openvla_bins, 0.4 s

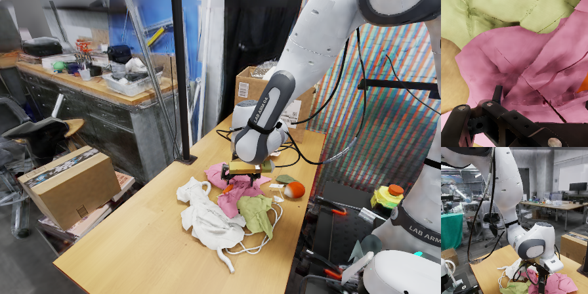R 73 153 835, -3 84 55, -100 2 -7, 87. Camera 609, 3 -84 -55

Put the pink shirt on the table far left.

128 128 128 129 128 128 127
